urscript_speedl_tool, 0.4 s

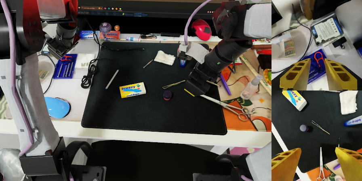R 162 464 366, -33 93 14, 51 5 86, 83. L -306 501 547, -47 85 24, 50 3 87, 34. Camera 544, -3 81 58, 100 4 0

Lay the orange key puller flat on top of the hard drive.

speedl(in_tool([-0.074, 0.075, 0.014, -0.05, -0.01, 0.13]), a=5) # right
rq_move(27) # right
speedl(in_tool([0.000, 0.001, 0.000, -0.01, 0.01, 0.01]), a=5) # left
rq_move(163) # left
